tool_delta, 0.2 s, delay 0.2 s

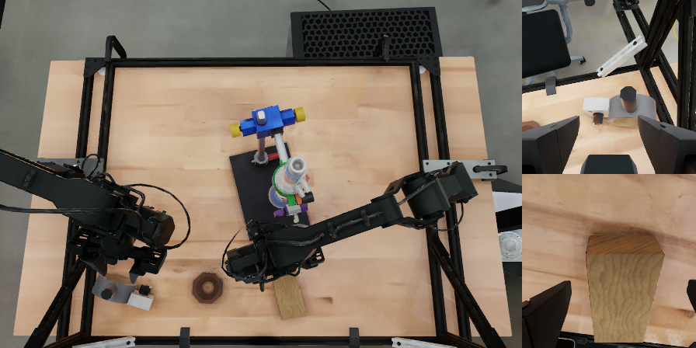R 47 888 -36, 8 96 -26, 96 0 27, 79. L -295 768 -44, -19 72 -67, -97 -3 24, 56. Camera 949, -1 98 21, 100 1 0

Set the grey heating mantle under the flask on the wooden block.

R500500500500500500501 L499510514491501497501
